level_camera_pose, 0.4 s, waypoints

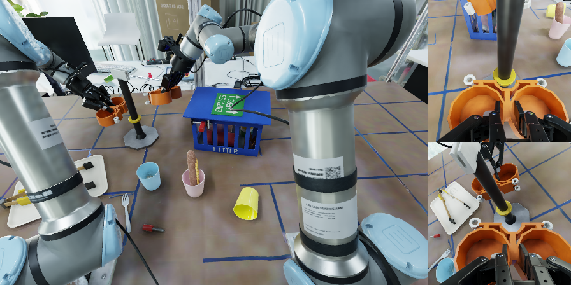R -196 413 732, -58 81 -6, 30 29 91, 22. L -432 489 740, 67 74 -8, -11 0 -99, 22. Camera 651, -1 68 73, 100 2 0
R451603433442581494530529591022 L392622435567574492489500401022

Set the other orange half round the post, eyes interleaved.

R435621432435576505513505599000 L392622435567574492489500401000
